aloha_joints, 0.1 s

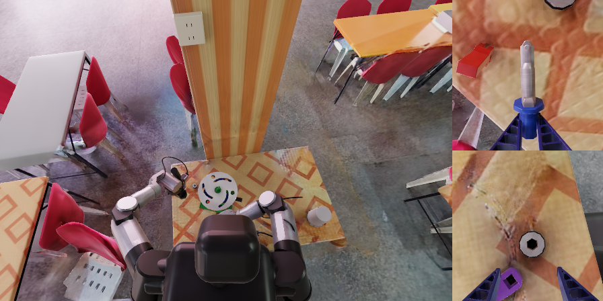R joints -74 -18 102 -103 -65 91 115, 163 -115 70, -2 -49 -87, -100 5 -1, 54. L joints -61 54 -78 -72 80 58 82, 399 278 57, 4 -3 -100, -46 -89 1, 15. Camera 37 -32 1314, 48 2 -88, 0 -100 -2
[-1.070, 0.949, -1.368, -1.253, 1.401, 1.010, 1.429, 0.15, -1.298, -0.311, 1.787, -1.803, -1.140, 1.592, 2.013, 0.52]

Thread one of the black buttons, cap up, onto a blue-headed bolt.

[-1.070, 0.949, -1.368, -1.253, 1.402, 1.010, 1.429, 0.00, -1.290, -0.304, 1.795, -1.788, -1.137, 1.587, 2.000, 0.53]
